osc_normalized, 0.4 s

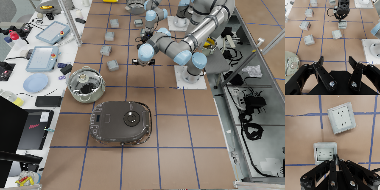R 369 62 59, 0 0 -100, 100 -2 0, 9. L 426 452 256, 0 -50 -87, -100 -1 0, 88. Camera 469 1124 1033, -4 -48 -87, -100 0 5

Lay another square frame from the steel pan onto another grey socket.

[-0.005, -0.002, 0.000, 0.000, 0.000, 0.000, 1.00, 0.000, 0.000, 0.000, 0.000, 0.000, 0.000, -1.00]
